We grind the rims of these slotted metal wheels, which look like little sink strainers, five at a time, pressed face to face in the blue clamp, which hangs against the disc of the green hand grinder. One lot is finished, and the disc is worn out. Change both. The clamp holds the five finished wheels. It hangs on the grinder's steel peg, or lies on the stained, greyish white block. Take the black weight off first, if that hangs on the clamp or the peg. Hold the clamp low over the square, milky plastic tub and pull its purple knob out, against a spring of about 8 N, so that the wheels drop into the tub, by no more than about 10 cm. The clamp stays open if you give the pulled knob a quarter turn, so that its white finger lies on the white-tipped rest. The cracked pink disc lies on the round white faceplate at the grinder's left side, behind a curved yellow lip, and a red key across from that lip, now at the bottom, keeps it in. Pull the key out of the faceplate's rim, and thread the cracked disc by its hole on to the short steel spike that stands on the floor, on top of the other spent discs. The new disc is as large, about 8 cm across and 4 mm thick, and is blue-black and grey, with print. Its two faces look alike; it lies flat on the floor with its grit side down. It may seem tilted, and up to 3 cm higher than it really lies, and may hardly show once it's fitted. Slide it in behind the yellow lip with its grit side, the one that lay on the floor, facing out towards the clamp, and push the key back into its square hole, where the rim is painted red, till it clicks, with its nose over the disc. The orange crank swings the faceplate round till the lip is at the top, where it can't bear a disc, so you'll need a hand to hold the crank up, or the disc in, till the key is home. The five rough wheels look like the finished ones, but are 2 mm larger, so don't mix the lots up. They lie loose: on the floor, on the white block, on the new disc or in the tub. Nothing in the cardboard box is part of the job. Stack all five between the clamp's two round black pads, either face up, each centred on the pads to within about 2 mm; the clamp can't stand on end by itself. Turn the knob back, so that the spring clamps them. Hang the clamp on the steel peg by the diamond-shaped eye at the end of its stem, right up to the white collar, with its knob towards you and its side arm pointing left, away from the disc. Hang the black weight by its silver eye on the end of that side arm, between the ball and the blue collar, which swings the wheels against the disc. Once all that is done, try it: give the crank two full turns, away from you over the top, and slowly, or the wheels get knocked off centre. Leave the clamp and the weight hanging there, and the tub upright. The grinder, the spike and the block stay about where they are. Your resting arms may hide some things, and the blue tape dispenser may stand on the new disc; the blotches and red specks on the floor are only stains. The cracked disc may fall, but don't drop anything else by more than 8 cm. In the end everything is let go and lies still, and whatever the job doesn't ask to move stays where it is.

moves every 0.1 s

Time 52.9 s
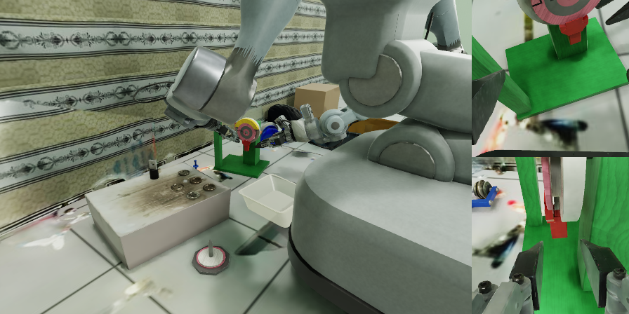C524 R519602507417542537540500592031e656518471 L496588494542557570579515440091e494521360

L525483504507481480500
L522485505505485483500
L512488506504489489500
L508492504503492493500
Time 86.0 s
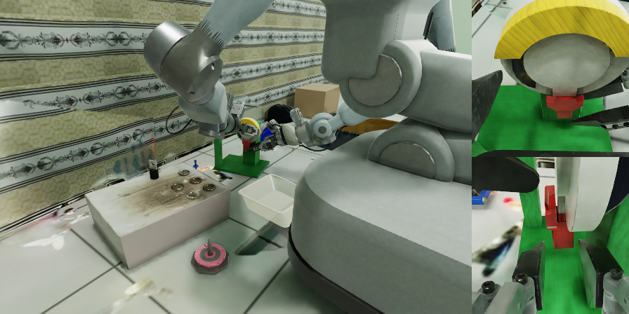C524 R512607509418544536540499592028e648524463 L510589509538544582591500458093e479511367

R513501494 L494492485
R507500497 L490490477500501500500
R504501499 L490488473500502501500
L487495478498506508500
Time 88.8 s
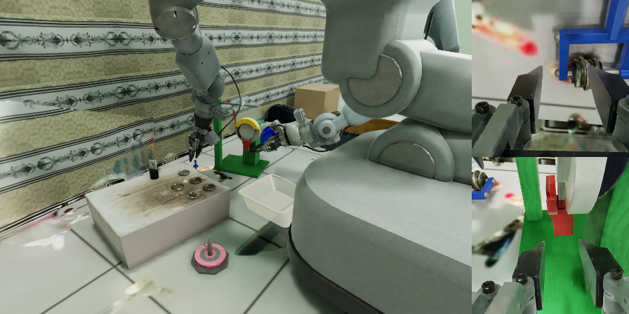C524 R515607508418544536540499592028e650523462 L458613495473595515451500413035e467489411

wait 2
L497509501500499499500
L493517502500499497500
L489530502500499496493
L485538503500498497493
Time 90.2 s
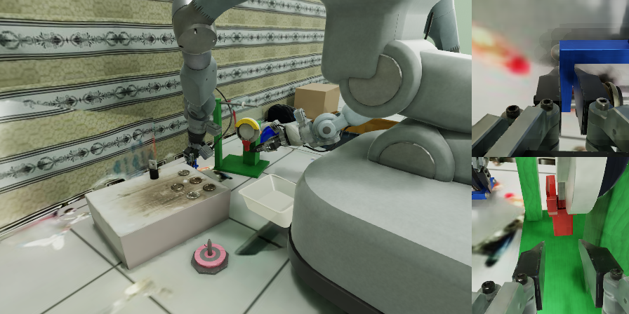C524 R515607508418544536540499592028e650523462 L453629498477596515452502413010e476497418

L501502498500500500491e502505497
L501501498500500500491e501504496
L501501498
hold
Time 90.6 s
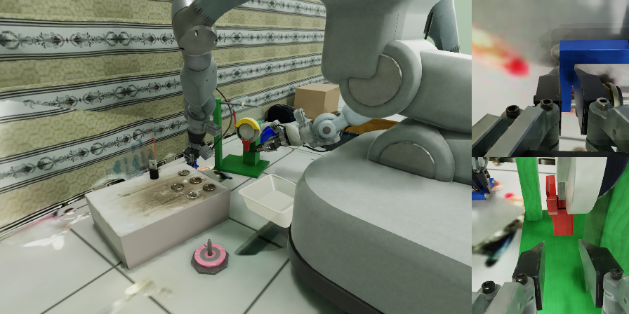C524 R515607508418544536540499592028e651523463 L453629498477596515452503412010e476497417

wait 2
R504499496499497500500 L500492500
R509498492497495501500 L500484500
R517497487495490502500 L500467505500500499491
R522495482494487502500 L500454510500501497491
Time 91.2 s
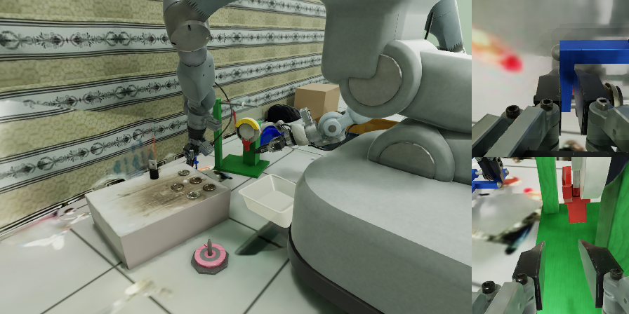C524 R519606503414544525530505595028e655520466 L453622496479597512452501412010e472493415

R532494479494483503500 L503441513498502494491
R538491473492480504500 L505433513496502491491
R548493471493478504506 L505427516496502490491
R552492468493477504507 L504426515496501490491
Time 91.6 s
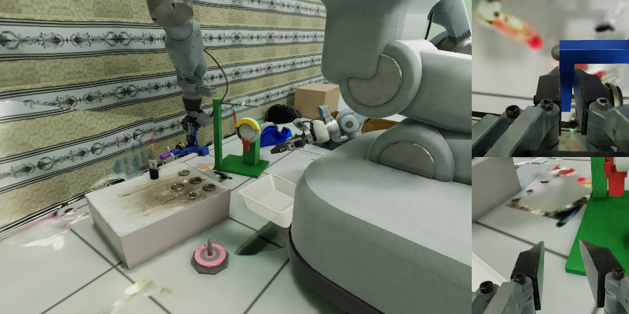C524 R535602491408539493500517599031e665510475 L457598497493600504450500413010e464482413

R553496465495478504509 L505427511496500490491e489473502
R552497463497478505506 L505427510496498490491e491473504
R545502461498480505505 L508427507496495490491
R539506464499483505500e499503494 L509428505496494490491
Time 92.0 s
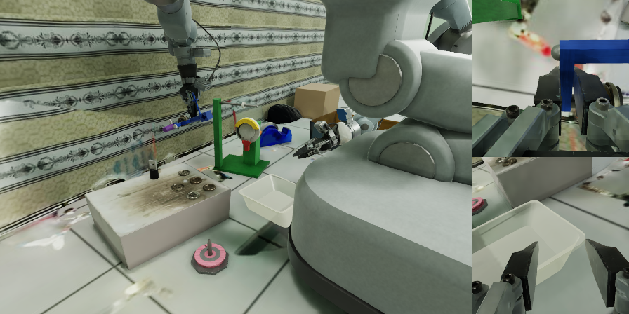C524 R554601474412531464468520593039e669505481 L462571497509599495455500411010e460471414

R527507468500486505500e496509488 L512435499496489490491
R520507475500490504500 L513441495496485491491e489465495
R513505484501494503500 L516457490497481492491e487467486
R508504490501496502500 L515468486497479495491
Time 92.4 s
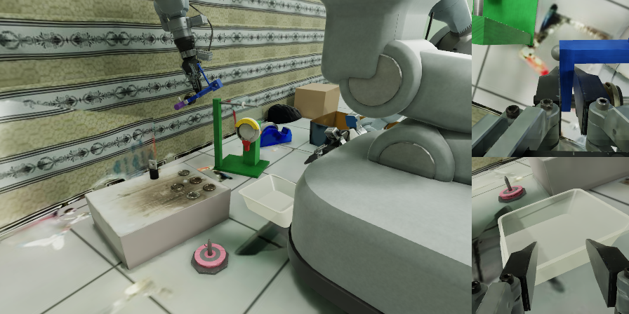C524 R562603465416526452456517588040e668507477 L469551494525597493478499402010e456461410

R503502495e498506489 L521487479497474496491
Re499506488 L526497478498471496491
R498499503 L529509476500470497491e488495458
R500499502 L529517475500470498491e491497458
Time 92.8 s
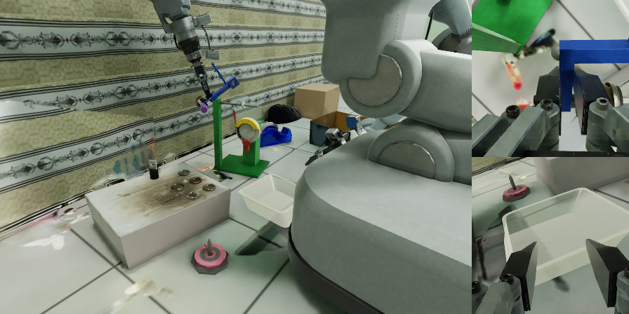C524 R562603464417526451454517587040e667509474 L478553485531595503522496403010e452461395

L527523473498471499491
Re499504490 L528527475499470498491
Re499505488 L530531475500469498491
L530532475500469498491
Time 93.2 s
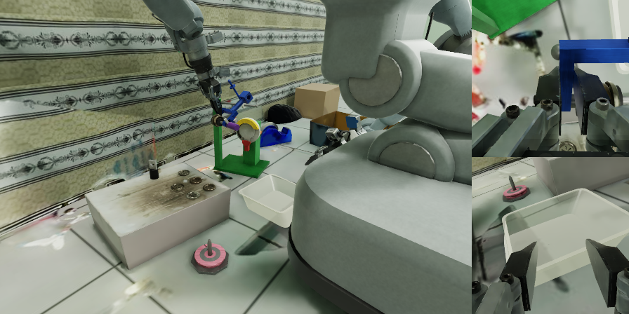C524 R562603464417526451454517587040e667510472 L488566475528595516564494423010e451466379

L531533476499470497491
L530534477500470497491
Re498505488 L521539474498467500491e497487493
Re498506486 L523544468497464498491e506516481
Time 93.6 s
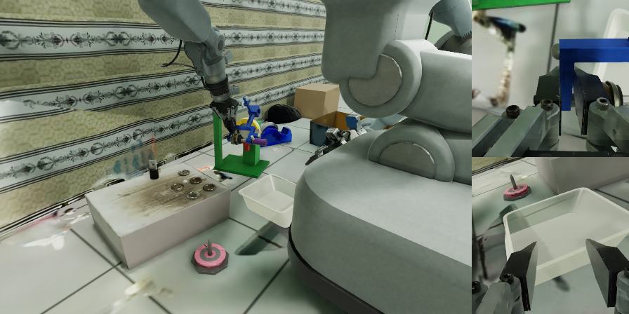C524 R562603464417526451454517587040e667510470 L498579468523593527590490458010e452467372

L530545469498465496491
L533543471499467495491
L532538479501469495491
L530536482501469495491e516533489
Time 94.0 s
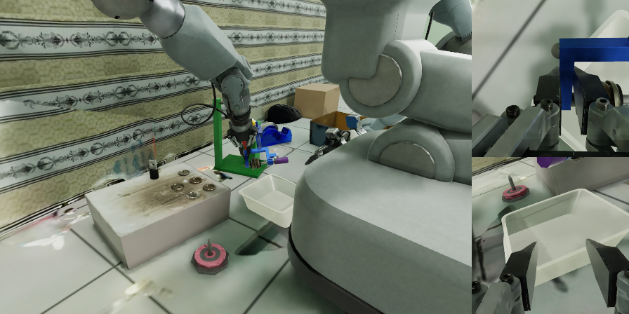C524 R562603464417526451454517587040e667511469 L509597457513593535599484505010e458482363

Re497505487 L529535481501470494491e517531491
Re497506486 L528533482501472494491
L521528485500477495491
L517522491501482496491
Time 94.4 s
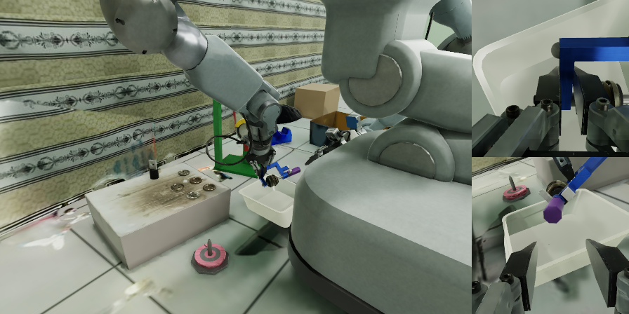C524 R562603464417526451454517587040e666512466 L520610450507592540588476540010e465493359

L509514497502487498491
L506509497501491499491
Re497504490 L501503502501496500491
Re497504491 L498499505
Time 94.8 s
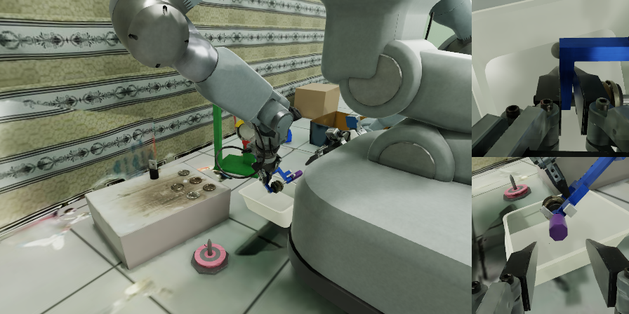C524 R562603464417526451454517587040e666512465 L523614447504591541583474549010e468498358

L496497505
L497497505
L497497505
L497497506
L498497505
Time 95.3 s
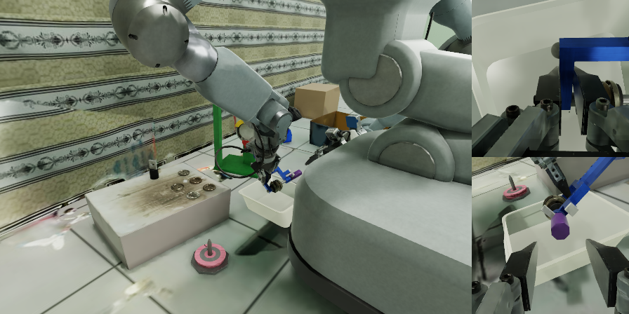C524 R562603464417526451454517587040e666513464 L522613448504591541583474549010e468498358

L499498503
hold
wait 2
R493503496
R485506493501499500500
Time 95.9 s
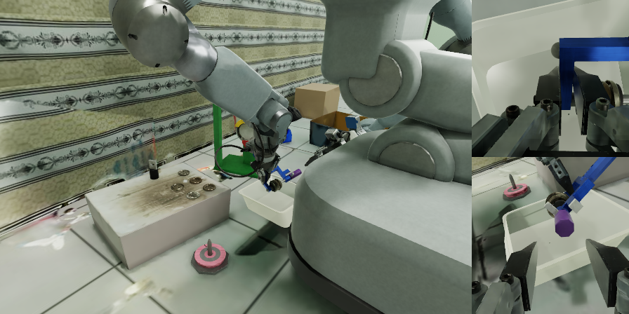C524 R561604462417526451454517587040e665514463 L522613449504591542583474549010e468497358

R473509488
R467510486
R473507487e482514488
R482504492e487510489
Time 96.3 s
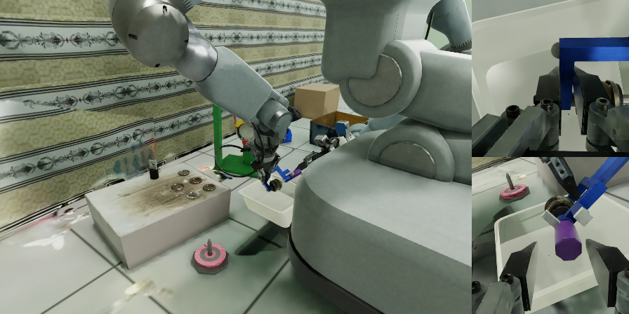C524 R550608457417526450453516587040e659519460 L522613449504591542583474549010e468497358

R491502499
R496501501
R498500502501500501461
R498500502501500501461
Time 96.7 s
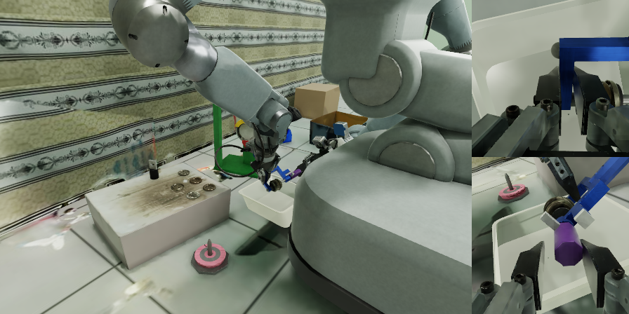C524 R549608456417526451453516587024e657520458 L522613449504591541583474549010e468497358

R498500502500500501472
R499500500500500500482
R499499500500500500482
R499499500500500500482
